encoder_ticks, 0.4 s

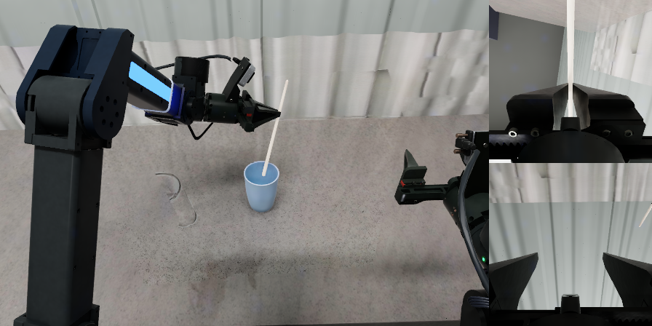R joints -1 1 0 0 1 0, 246 -263 296, 100 -3 -5, 3 100 1, 84. L joints -16 124 81 14 60 20, 454 -40 246, 15 -95 -26, 97 19 -16, 5. Camera -146 42 664, 74 -2 -68, -6 -100 -3
2041,2059,2044,2053,2055,2047,84,1866,3460,2966,2204,2734,2273,5

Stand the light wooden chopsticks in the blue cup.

2041,2059,2044,2053,2055,2047,84,1879,3534,2924,2310,2747,2288,0
